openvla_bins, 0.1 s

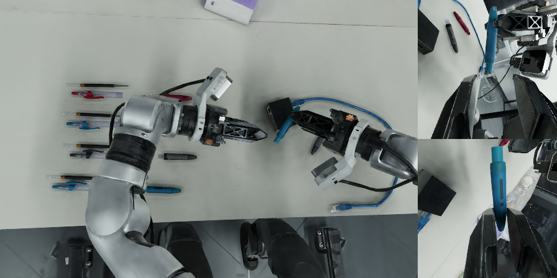R 146 -35 635, -77 -36 53, -47 -25 -85, 10. L 79 -10 629, 95 16 26, 22 22 -95, 32. Camera 701, 14 -20 -97

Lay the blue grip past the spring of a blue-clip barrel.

128 128 128 129 128 129 0 134 127 129 128 128 128 95
